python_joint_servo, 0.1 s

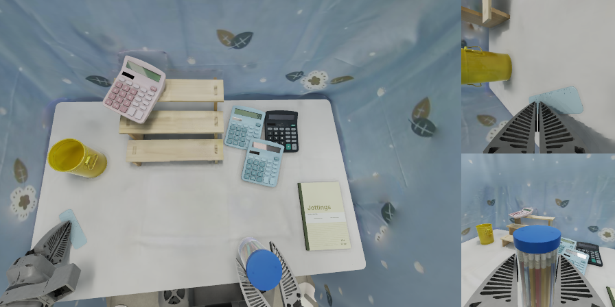R joints -126 0 -6 -136 -11 15 12, 289 -88 191, 91 31 -26, 32 -95 0, 76. L joints 103 45 -8 -121 43 25 -15, 380 435 16, 73 13 -67, -66 -11 -74, 4. Camera 393 -4 663, 27 -9 -96, -7 -99 8
right.servo_j([-2.201, 0.003, -0.112, -2.372, -0.191, 0.266, 0.207])
right.gripper.move(0.076)
left.servo_j([1.799, 0.784, -0.134, -2.109, 0.749, 0.435, -0.258])
left.gripper.move(0.004)

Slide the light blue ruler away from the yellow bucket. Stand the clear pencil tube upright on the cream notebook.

right.servo_j([-2.203, 0.004, -0.109, -2.373, -0.188, 0.265, 0.207])
right.gripper.move(0.070)
left.servo_j([1.837, 0.722, -0.089, -2.177, 0.794, 0.544, -0.260])
left.gripper.move(0.005)
